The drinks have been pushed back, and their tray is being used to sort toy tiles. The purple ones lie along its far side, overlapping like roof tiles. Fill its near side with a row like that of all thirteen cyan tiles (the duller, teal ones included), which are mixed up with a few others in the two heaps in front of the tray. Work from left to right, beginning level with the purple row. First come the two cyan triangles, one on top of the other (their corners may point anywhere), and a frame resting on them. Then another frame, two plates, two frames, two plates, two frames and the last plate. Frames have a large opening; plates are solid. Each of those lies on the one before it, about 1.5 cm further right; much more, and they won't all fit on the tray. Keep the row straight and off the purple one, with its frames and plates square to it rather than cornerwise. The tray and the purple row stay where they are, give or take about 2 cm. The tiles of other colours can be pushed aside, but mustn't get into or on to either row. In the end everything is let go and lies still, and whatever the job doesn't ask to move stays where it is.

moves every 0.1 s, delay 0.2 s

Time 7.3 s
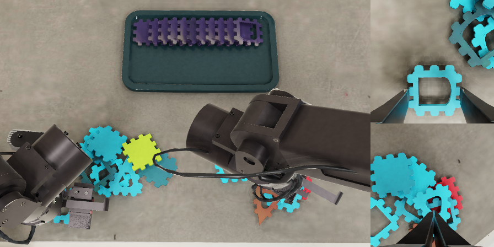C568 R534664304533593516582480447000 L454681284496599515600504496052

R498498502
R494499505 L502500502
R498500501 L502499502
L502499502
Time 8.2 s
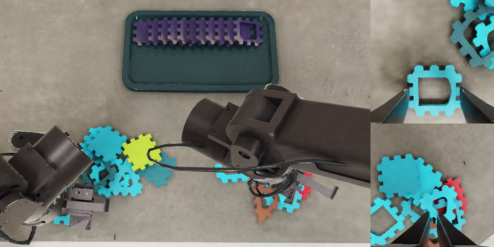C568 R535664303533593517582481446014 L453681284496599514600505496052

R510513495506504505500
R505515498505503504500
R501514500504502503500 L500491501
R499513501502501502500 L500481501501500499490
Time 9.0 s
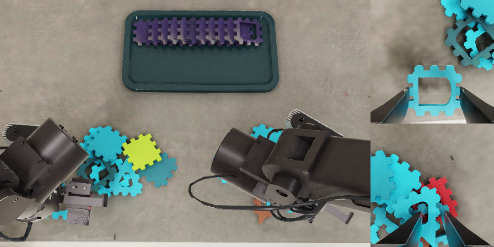C568 R541671300528593522581489442024 L454675285498599516600503496052

L500519501
L501514503
R500501500501500501477 L501507504
R500501500501500501477 L500504502
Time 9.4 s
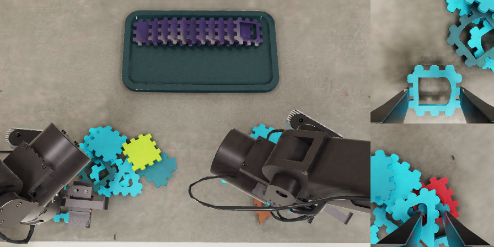C568 R541672300528593522581490442024 L454680285498599516600503496052

R501500499500500500489 L500502502
R501499500500500500491
R501494500500500500491 L500500501501500500515
R501488499500500499491 L499500500500500501515
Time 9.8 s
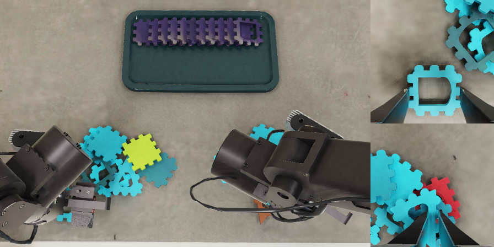C568 R541672300527594523581491442010 L455681285498599517600502496052

R492484506500499500491 L499499501500500501510
R485482513500497500491
R479486518500494501491 L500495501
R479491520500492500491 L500493500
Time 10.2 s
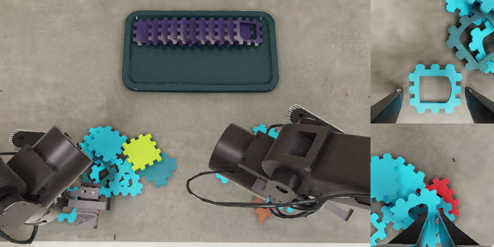C568 R538667302527594523581491442010 L454681285498599517600503496065

R477494521500491500491 L500488500
R475495522500491500491 L499485500
R474495523500491501491 L503483499500496500500
R475496523501490501491 L506482498500492500500
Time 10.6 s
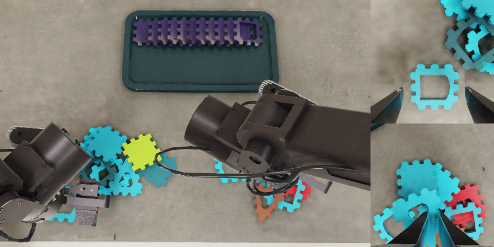C568 R528664309524594525587491451010 L455677286498598518600503496065

R474497523501490501491 L511484498500484500495
R473498523500490501491 L515487498499479500495
R473498523500491501491 L518490498499476499500
R473499522500491501491 L519491498500475499500
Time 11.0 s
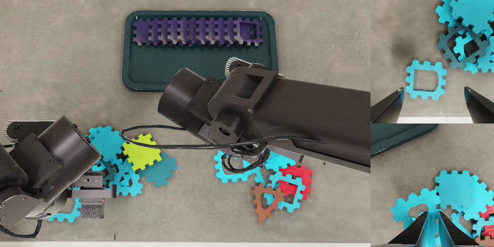C568 R518663317521594528592491461010 L459671286496598517599502511061

R473500521500491501491 L518493498500475499500
R473500522500490502491 L517495498500475500500
R473500522500490502491 L515496499500476500500
R473500522500490502491 L513497499501476500500
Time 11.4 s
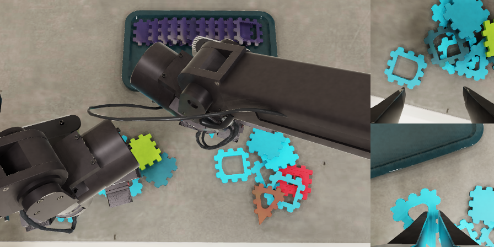C568 R509663324518594530595492469010 L466668285493599516594501535061

R472501522500491501491 L510498499501476500500
R473502522499491501491 L509499499500475500500
R476502518499490501491 L507499499500475500500
R480502516499490501491 L506500498500476500500
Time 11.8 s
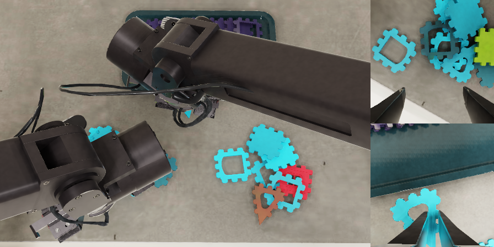C568 R499663332513594532598493479010 L472667286490599514580499561061

R487502509500493501491 L502500498500485501500
R489502508500494501491 L501501498499485501500
R486502510500492502491 L502501498499481501500
R489502508500494502491 L501501497499486501500
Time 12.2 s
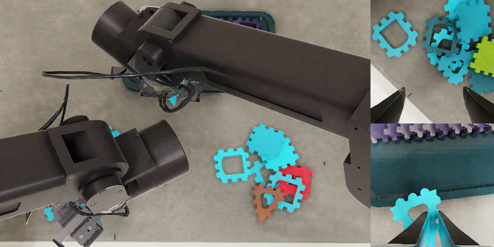C568 R492664337510594532599493488010 L475667286488599512562498578061

R490501507500494502491 L501500496499485500500
R489501507500492502491 L502501496499481500500
R488502508500492502491 L502501497498478500500
R489502507500494502491 L502502496498477500500
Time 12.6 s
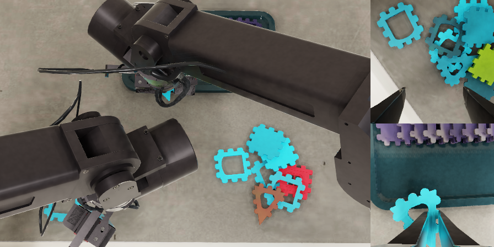C568 R489664339507594532600494495010 L477667286487599511546497589061

R489501507500496502491 L502501496498476500500
R490501506 L502502496498476501500
R491502506 L501502496498480501500
R491502505 L501503495498485501500
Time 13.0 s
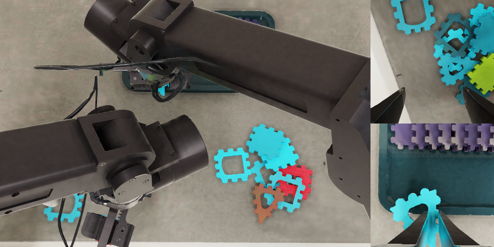C568 R486664341504594533600495502010 L479667286486599506516496599061

R493502504 L499502496498491501500
R496502502 L498501496498496501500
R497501501 L498500496
R497501501 L497500497
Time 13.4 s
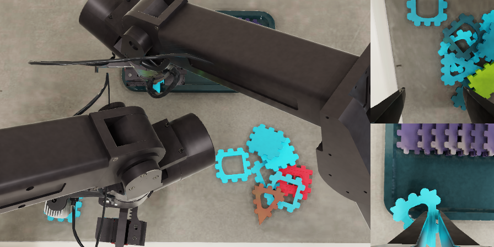C568 R485665342505594533600495502010 L480668286486599505504496600061

R497501501 L497501497
R497501501 L497501496
R497501502 L498500497
R497501502 L498500498
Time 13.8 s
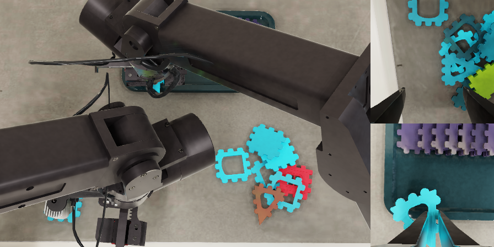C568 R485665342504595532600495502010 L480668286486599504503497600061

R498500501
hold
hold
hold
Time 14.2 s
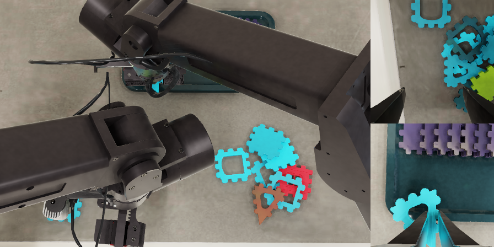C568 R484665342503595532600495503010 L479668285485599503503498600061

R499500507501500499491
R499501514
R502506519503501497491
R504509522503502496491
R503513517503501496491
R503515512503501497491
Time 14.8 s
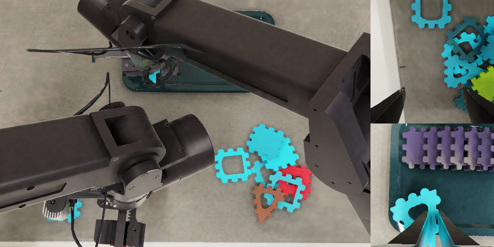C568 R483666348504594535600495501010 L479668285485599503503498600061

R502514506
R502512503
R502509501
R502506501
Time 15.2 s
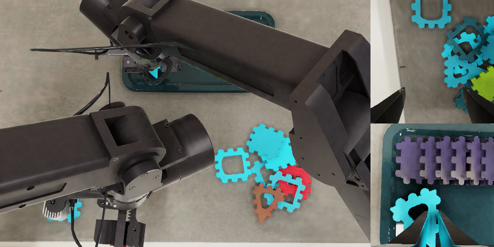C568 R483671351506593537600493501010 L479668285485599503503498600061

R502504501
R502503501
R502502500500500499514
R502501500500500499514
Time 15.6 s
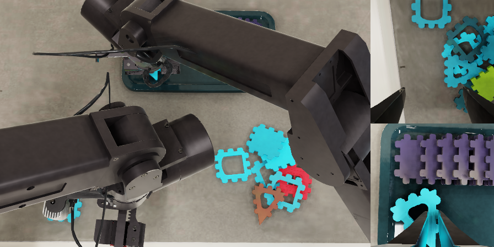C568 R483672351506593537600493501010 L479668285485599503503498600061

R502501500500500499511
R502501500
R502498500
R502494500
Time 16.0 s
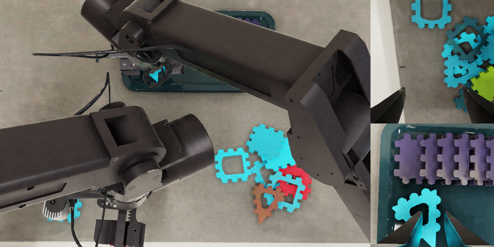C568 R483672351506593537600493501023 L479668285485599503503498600061

R501488500
R500482501
R507480493501497500500
R514479485501494500500
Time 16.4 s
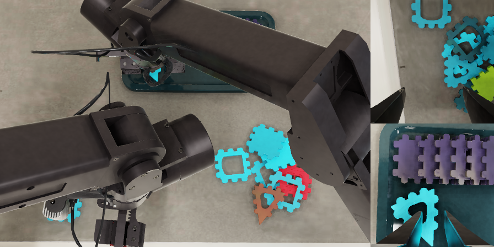C568 R483670351507593537600492501023 L479668285485599503503498600061

R517481481502490502537
R517485480503486503537
R516489479502484504523
R515490478502483504505
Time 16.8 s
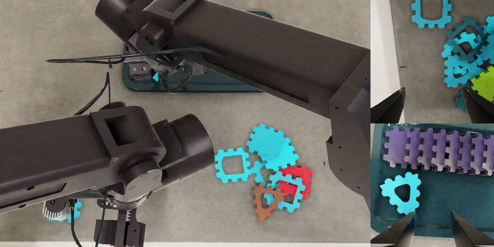C568 R491665344504592538599491512055 L479668285485599503503498600061

R516491478502484505500
R516491478502484505500
R516491479502483504500
R516492478502483504500
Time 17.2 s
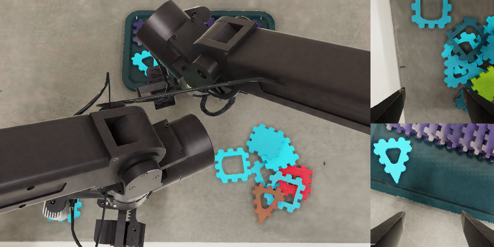C568 R498663335495592539596493529059 L479668285485599503503498600061

R516493477502483504500
R516493477502483504500
R516493477502483504500
R516494477502483505500
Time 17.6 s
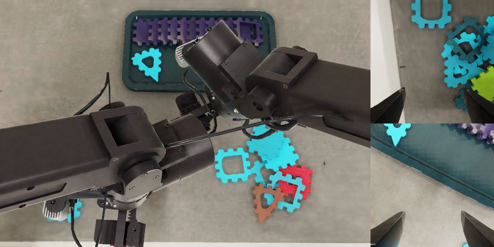C568 R507661324485591538588495547059 L479668285485599503503498600061

R516494476502483505500 L501504506501499502463
R516494476502482504500 L501508512501499503464
R516495476502482504500 L500515515503499505477
R517496475502482504500 L500518517505499506495
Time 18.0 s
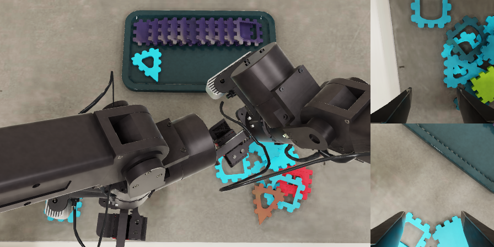C568 R516660313474590535576496565059 L479670286483598502502498600030

R515496477502482504500 L500520513505500505500
R513496478502482504500 L500519510504500504500
R510497481502482504500 L499517507503500502500
R508498483501482504500 L499516505
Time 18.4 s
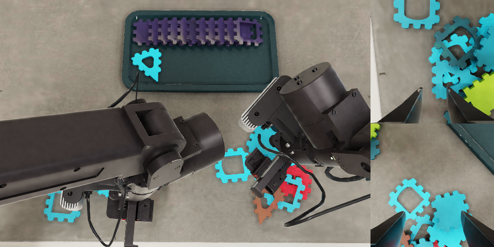C568 R524660305466589532563497577059 L479676290476597505501495600025

R505497486501482504500 L499511504
R503497487501482504500 L499508503
R501497489501484504500 L499504502
R501497490501487504500 L499502502
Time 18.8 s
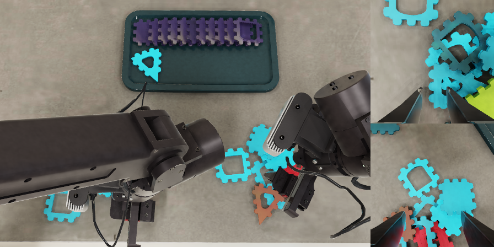C568 R529660298458587524545497589059 L479681291476597506501494600025

R500496491501492504500 L499501502
R500496491500496503500 L499501502
R500497492500498503500 L499500502501500501481
R501497492500498503500 L499500502501500501481
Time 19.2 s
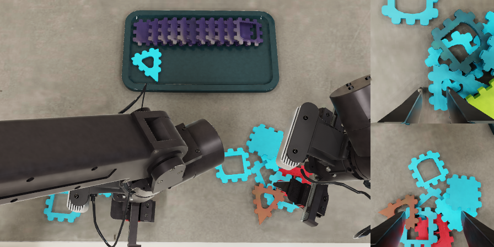C568 R531660295455587521535496593059 L479682291476597506501494600025

R499497494500498503500 L499500501500500500492
R497496496499498503500 L499499501500500500495
R496496498499499503500 L499496496500500500495
R496496498500499503500 L500493492500500500495
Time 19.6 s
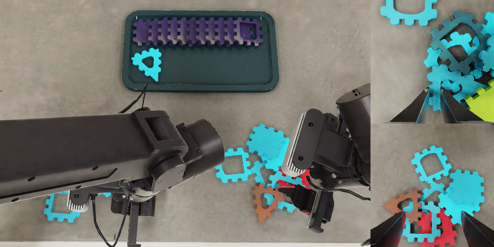C568 R532661293455587521535496594059 L478682292475597506501494600011

R495495498500499504500 L499488489
R495495499500499504500 L499484488
R496497499 L499482490
R498497500 L499481491
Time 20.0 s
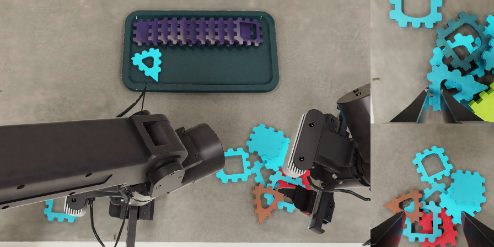C568 R532660293454587520535497594059 L478679290475597507501493600011

R499498500 L500485504499501500490
L502488517498503500490
L503493527498505499490
L502496529497508500490
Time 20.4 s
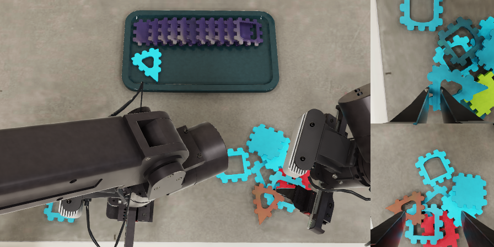C568 R532660293452586520534497594059 L479672290476597507502493600011

L503497529498509500490
L504497530498510500490
L504498530498510499490
L503499531498510499490
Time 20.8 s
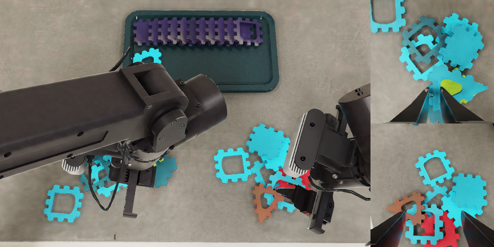C568 R532660293452586520534497594059 L480671302477597507510496599011

L504499531498510499490
L505499531498510499490
L505500530498509499490
L504501528497509499490
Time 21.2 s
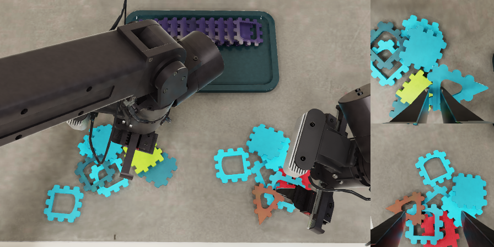C568 R532660293452586520534497594059 L481670313479598507520497598011

L503501516498506499490
L503501512498507499490
L504500515498507499490
L504501512498506499490
